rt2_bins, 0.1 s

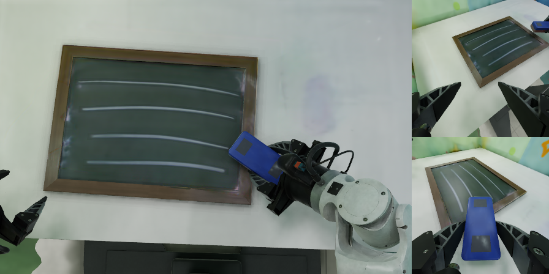R 288 -105 50, 39 58 -71, 83 -56 0, 57. L 217 325 112, 48 -32 -82, -54 -84 0, 79. Camera 155 2 960, 19 1 -98, 4 -100 0

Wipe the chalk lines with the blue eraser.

0 128 123 128 128 127 126 203 128 128 128 128 128 128 0
